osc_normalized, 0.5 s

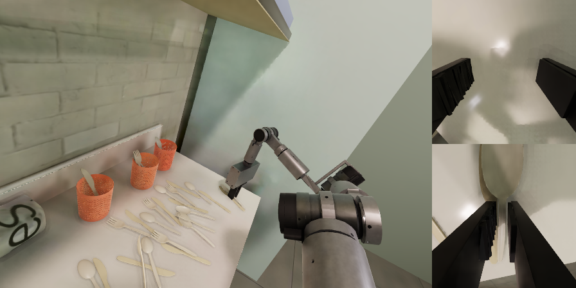R 503 -693 15, 0 0 -100, -3 -100 0, 13. L 409 448 41, -27 3 -96, 96 -5 -27, 72. Base. Head -50 36. Camera 239 -31 575, 49 -74 -46, -70 -64 30

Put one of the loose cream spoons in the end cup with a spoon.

[0.000, 0.000, 0.000, 0.000, 0.000, 0.000, 1.00, 0.000, 0.000, 0.000, 0.000, 0.000, 0.000, -0.97, 0.000, 0.000, 0.000, 0.000, 0.000]
